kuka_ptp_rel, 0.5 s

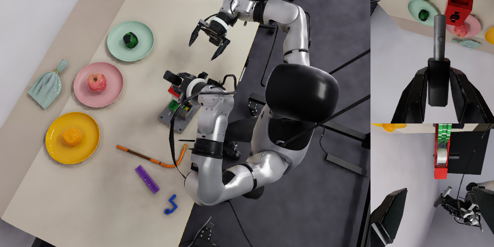R joints -83 -85 94 20 -82 21 -78, 297 -154 215, 19 96 -22, -98 19 -2, 80. L joints -122 66 -68 -22 12 -8 -72, 302 20 319, 73 -31 -60, 10 93 -36, 24. Camera 153 304 972, 12 -27 -96, -91 -40 0

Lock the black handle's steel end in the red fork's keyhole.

R: GRIP(81.5)
L: PTP_REL {A1 0.93, A2 -1.22, A3 -3.27, A4 -3.52, A5 11.25, A6 -1.08, A7 1.68}
L: GRIP(0.0)
